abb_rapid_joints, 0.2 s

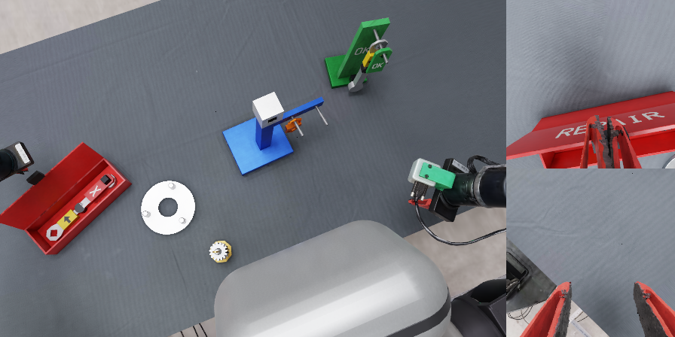R joints 35 75 -13 -15 -66 22, 181 -317 205, 27 26 -93, 69 -73 0, 40. L joints -38 133 -106 8 77 -37, 556 431 164, 17 3 -99, 14 -99 0, 4. Camera 204 34 919, 21 -9 -97, -39 -92 0
T_ROB_R: MoveAbsJ [34.7,75.1,-13.0,-15.2,-65.6,21.9], vmax, fine, tool0;
T_ROB_R: g_MoveTo 39.6;
T_ROB_L: MoveAbsJ [-37.7,133.3,-105.7,8.2,77.4,-36.8], vmax, fine, tool0;
T_ROB_L: g_MoveTo 4.4;

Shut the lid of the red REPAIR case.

T_ROB_R: g_MoveTo 39.7;
T_ROB_L: MoveAbsJ [-35.7,133.8,-106.9,8.8,75.4,-35.9], vmax, fine, tool0;
T_ROB_L: g_MoveTo 4.2;
